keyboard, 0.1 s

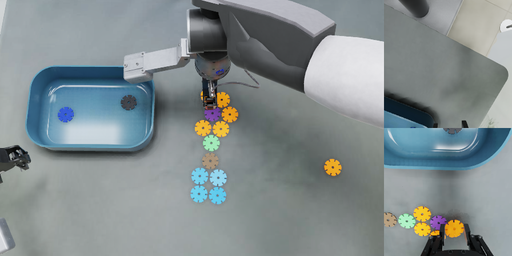R 8 828 298, 0 100 0, 1 0 100, 30. L -325 741 134, 0 100 0, -91 0 -42, 40. Camera 864, -3 96 27, 100 3 0

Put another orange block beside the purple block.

R> f4 x5
